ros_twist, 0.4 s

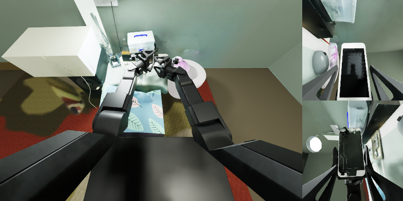R 702 3 127, 64 76 0, 1 -1 -100, 67. L 751 15 131, 67 -74 7, -8 3 100, 82. Base. Camera 218 26 514, 50 1 -87, 0 -100 -1

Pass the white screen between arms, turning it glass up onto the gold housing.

right_twist: {linear: {x: 0.002, y: -0.006, z: 0.000}, angular: {x: -0.01, y: 0.00, z: 0.00}}
right_gripper: {position: 0.052}
left_twist: {linear: {x: 0.000, y: 0.001, z: 0.000}, angular: {x: 0.00, y: 0.00, z: 0.00}}
left_gripper: {position: 0.052}
cmd_vel: {linear: {x: 0.000, y: 0.000}, angular: {z: 0.000}}
